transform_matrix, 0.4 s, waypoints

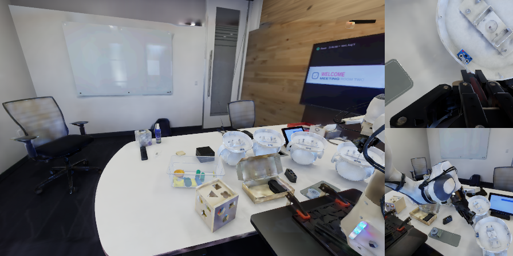R 308 -521 263, 17 -38 -91, -42 -86 28, 14. Camera -150 634 655, 89 -29 -35, -29 -96 3
matrix: 0.893 -0.417 0.167 0.308 -0.333 -0.864 -0.377 -0.521 0.302 0.281 -0.911 0.263; gripper: 0.014

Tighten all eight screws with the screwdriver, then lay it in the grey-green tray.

matrix: 0.891 -0.421 0.169 0.311 -0.338 -0.864 -0.372 -0.522 0.303 0.274 -0.913 0.260; gripper: 0.000
